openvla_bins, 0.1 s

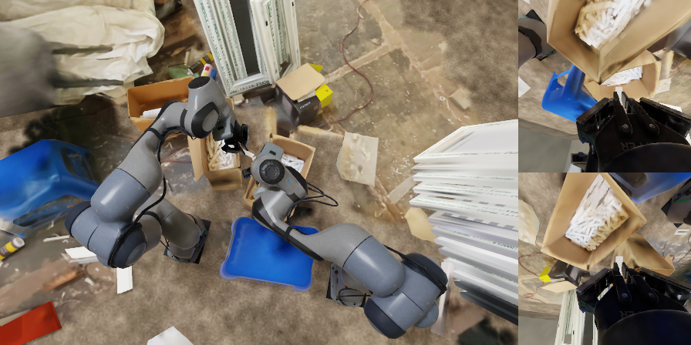R -5 -18 1135, -12 -4 99, -94 34 -9, 14. L -59 -85 1131, 34 52 79, 63 -75 23, 14. Camera 1444, 0 -28 -96

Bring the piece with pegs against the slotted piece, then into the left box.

127 126 127 128 128 128 0 129 129 130 128 128 128 1
